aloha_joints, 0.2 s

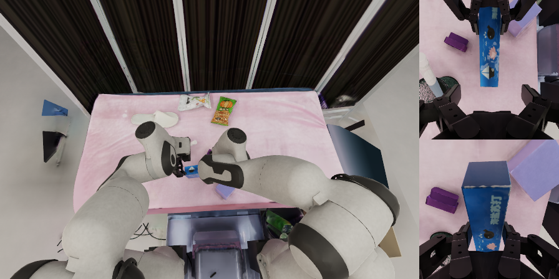R joints 23 1 10 -148 29 155 53, 389 16 128, 0 26 -97, -100 2 0, 41. L joints -12 -16 1 -154 -22 139 52, 390 138 193, 0 -26 -97, -100 1 0, 85. Camera 60 45 1087, 44 -3 -90, -6 -100 0
[-0.204, -0.283, 0.022, -2.695, -0.387, 2.419, 0.904, 1.00, 0.396, 0.025, 0.180, -2.582, 0.514, 2.705, 0.922, 0.49]

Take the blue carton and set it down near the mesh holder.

[-0.226, -0.232, 0.019, -2.715, -0.426, 2.491, 0.919, 0.80, 0.396, 0.024, 0.180, -2.582, 0.514, 2.704, 0.922, 0.02]
